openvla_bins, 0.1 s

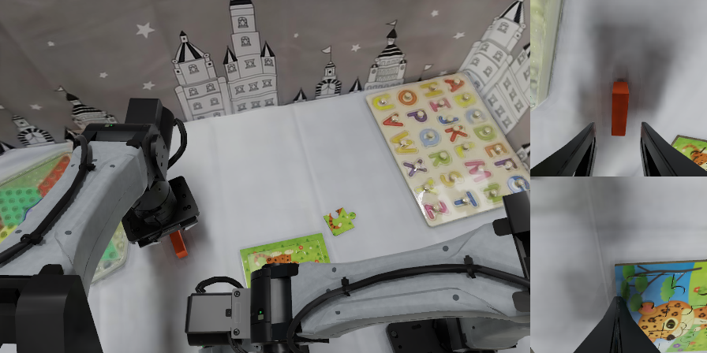R 17 234 616, 1 44 90, -19 -88 44, 0. L -151 84 655, 0 46 89, 90 -39 21, 41. Camera 684, 0 -44 -90

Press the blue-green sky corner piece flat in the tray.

128 129 129 128 128 128 0 128 128 128 128 128 128 104
